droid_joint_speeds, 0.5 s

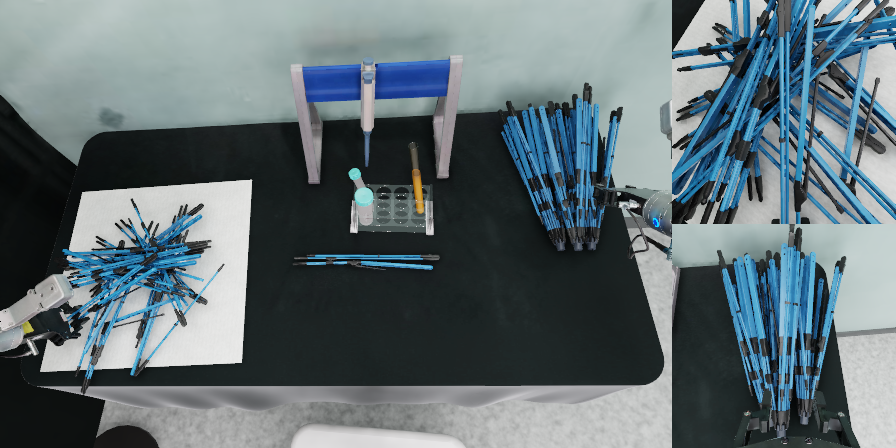R joints 40 69 -41 -98 101 46 -35, 531 -396 182, 64 -2 -77, -5 -100 -2, 40. L joints -109 92 147 -72 -35 -9 -37, 349 576 42, 42 -18 -89, -79 -56 -26, 20. Camera 152 -11 876, 42 10 -90, 3 -100 -9

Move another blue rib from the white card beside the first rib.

[0.00, 0.00, 0.00, 0.00, 0.00, 0.00, 0.00, 0.43, 0.06, 0.27, -0.50, -0.25, 0.35, 0.31, -0.28, 1.00]
